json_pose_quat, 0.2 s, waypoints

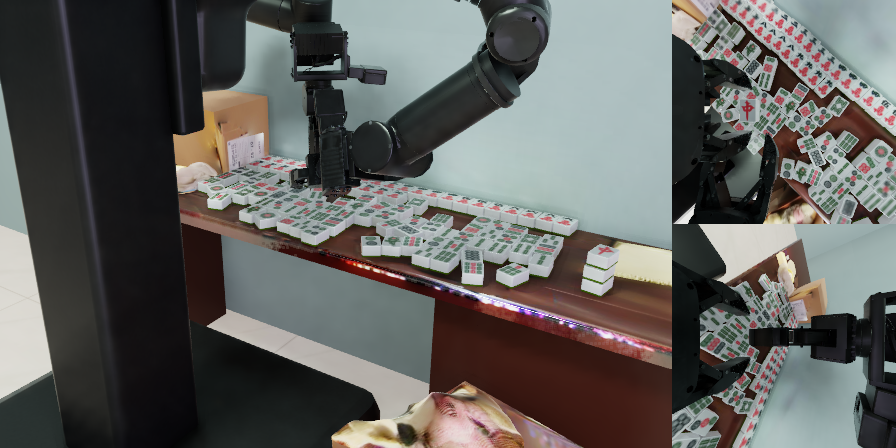R 236 -68 98, 67 60 -44, 67 -74 1, 51. L 268 -39 108, 0 1 -100, -74 -67 0, 45. Camera -800 -779 534, 77 50 -39, 55 -84 0
{"right": {"position": [0.236, -0.068, 0.098], "rotation": [0.186, -0.792, -0.305, -0.494], "gripper": 0.051}, "left": {"position": [0.268, -0.039, 0.108], "rotation": [0.002, -0.914, 0.407, 0.003], "gripper": 0.045}}

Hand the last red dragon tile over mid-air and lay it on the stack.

{"right": {"position": [0.252, -0.053, 0.098], "rotation": [0.190, -0.792, -0.303, -0.495]}, "left": {"gripper": 0.032}}
